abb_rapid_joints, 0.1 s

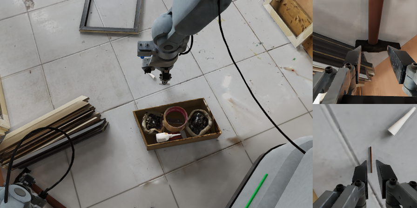R joints 9 76 -122 52 114 -26 -7, 467 -216 19, -1 1 -100, 63 -78 -1, 14. L joints -1 -53 96 -53 56 -7 13, 582 365 59, 44 3 -90, -8 100 0, 36. Camera 219 147 864, 23 -30 -93, -78 -62 0
T_ROB_R: MoveAbsJ [9.1,76.1,-122.5,52.4,114.3,-26.2,-7.4], vmax, fine, tool0;
T_ROB_R: g_MoveTo 13.8;
T_ROB_L: MoveAbsJ [-1.3,-53.2,95.8,-53.4,56.2,-7.1,12.9], vmax, fine, tool0;
T_ROB_L: g_MoveTo 36.3;

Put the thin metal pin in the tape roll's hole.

T_ROB_R: MoveAbsJ [7.7,76.7,-122.5,50.4,114.1,-26.0,-7.9], vmax, fine, tool0;
